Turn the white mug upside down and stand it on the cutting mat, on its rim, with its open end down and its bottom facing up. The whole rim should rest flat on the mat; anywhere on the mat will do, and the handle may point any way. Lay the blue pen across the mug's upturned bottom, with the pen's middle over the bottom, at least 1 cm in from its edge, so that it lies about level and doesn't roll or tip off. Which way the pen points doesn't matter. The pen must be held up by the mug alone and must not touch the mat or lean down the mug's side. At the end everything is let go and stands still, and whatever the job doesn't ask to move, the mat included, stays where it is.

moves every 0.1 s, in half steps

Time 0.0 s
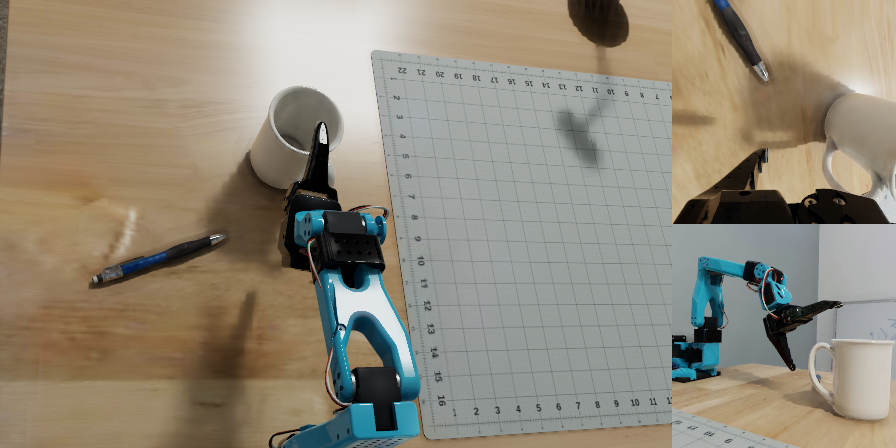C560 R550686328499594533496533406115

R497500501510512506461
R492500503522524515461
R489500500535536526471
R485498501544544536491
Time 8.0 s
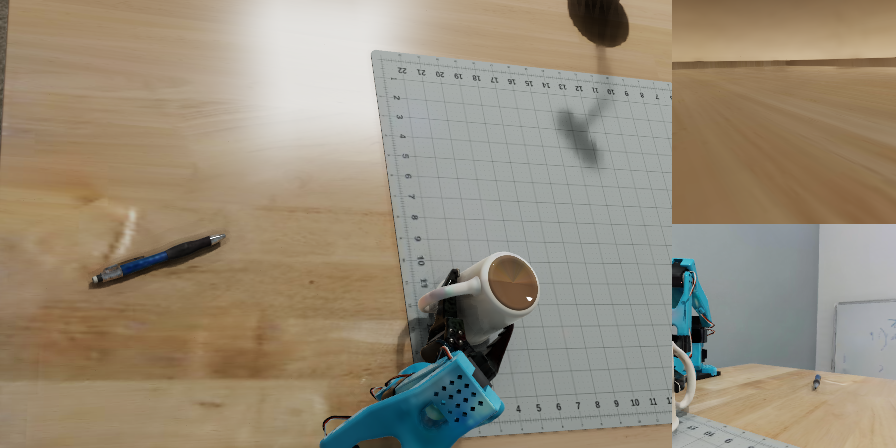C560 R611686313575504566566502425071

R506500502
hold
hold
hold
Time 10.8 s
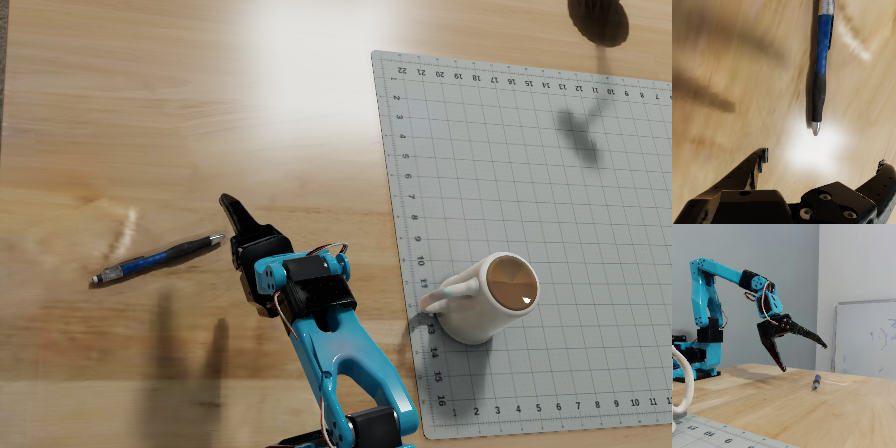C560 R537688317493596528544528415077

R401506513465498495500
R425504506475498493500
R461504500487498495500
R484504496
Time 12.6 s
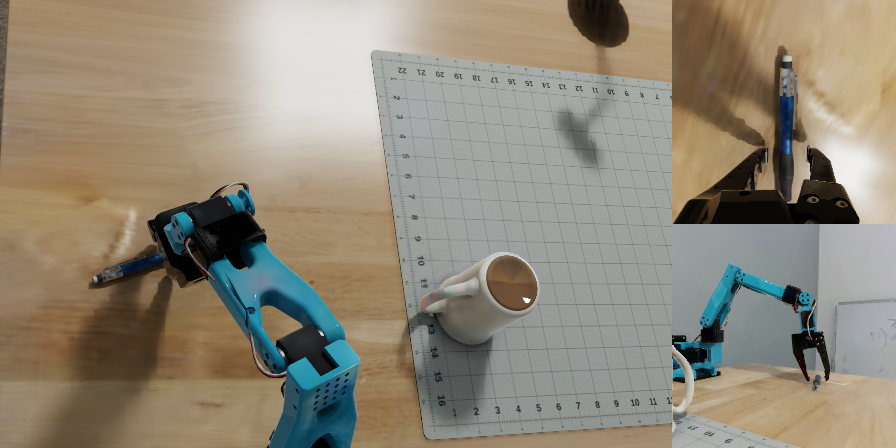C560 R524696320496599511546511412031

R497510503
R499504502
hold
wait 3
R499502502500500500469
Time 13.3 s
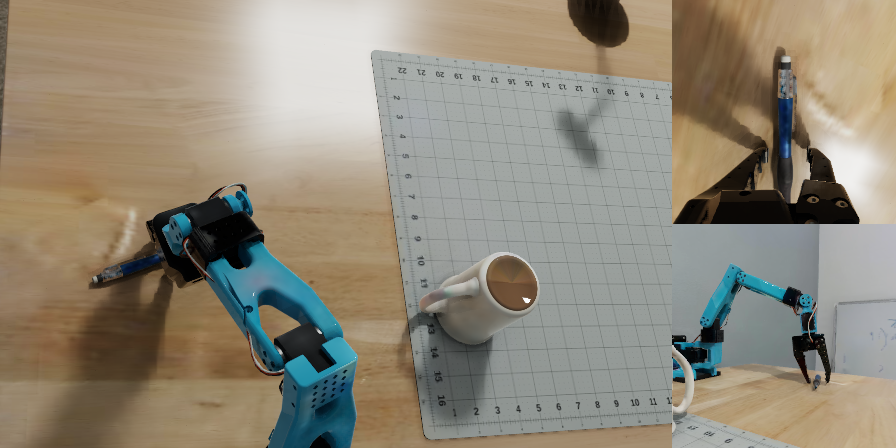C560 R523697320496599511546512412025

R500500500500500500469
R500500500500500500480
R500500500500500500491
R500500500500500500491
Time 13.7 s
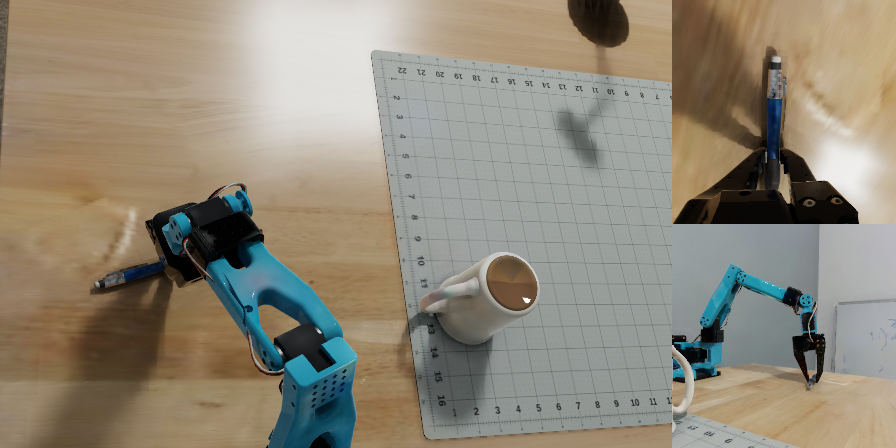C560 R523697320496599512546512412010

R501502498498500499491
hold
R507474492
R516448487500502500491
R561446498506522502491
R602452513513542505491
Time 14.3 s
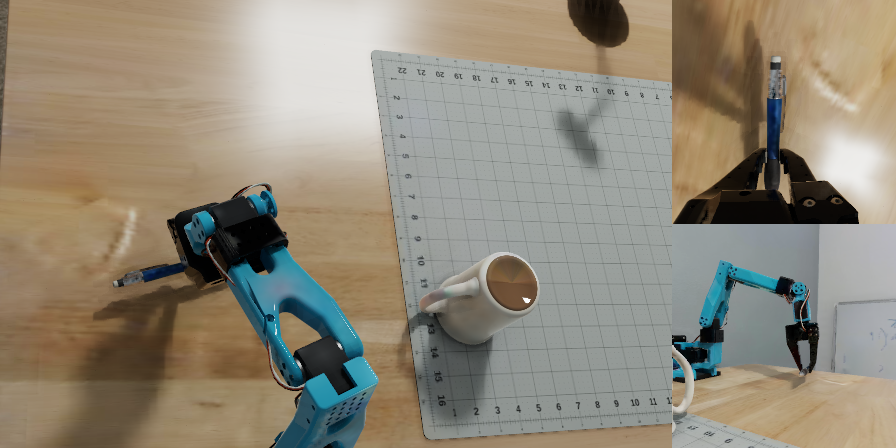C560 R531691319497599511537511408010

R621450521513552505491
R611438523518550505491
R611432513516550502491
R612430504515550499491
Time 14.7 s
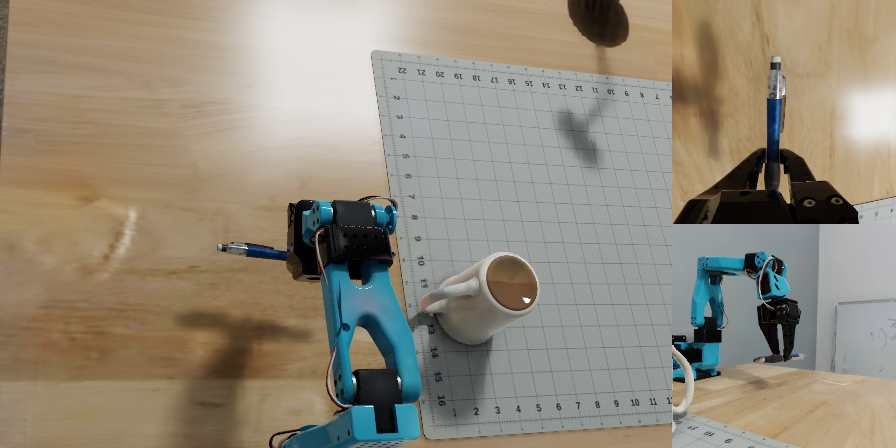C560 R554682321502598518500518402010

R614430494518550498491
R613434485519550496491
R615446480517550494491
R616460478516550493491
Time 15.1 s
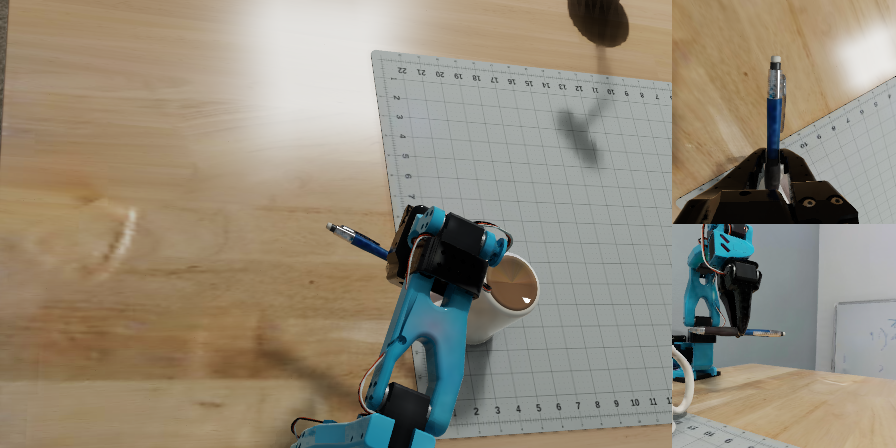C560 R577671319512596526466528410010

R613470485514544492491
R607480496509538493491
R597490499506532496491
R591490496506528496491
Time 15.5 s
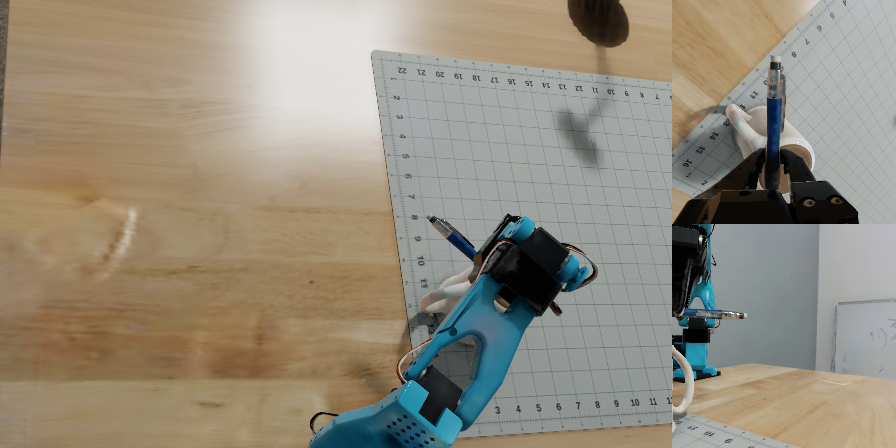C560 R598667319524593529445537425010

R563504497501518498491
R539518500497510501491
R517518500494502504491
R506514496494500504491
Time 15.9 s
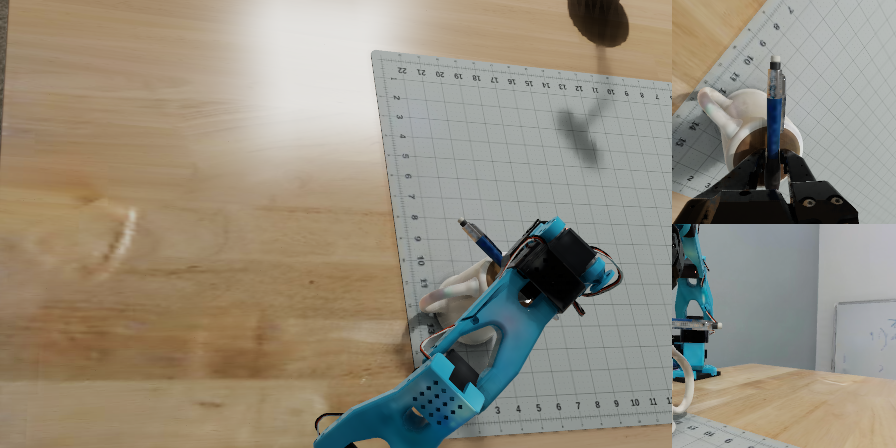C560 R605671320524594525440535428010

R501504496
R501498496
R501496496
R501496496
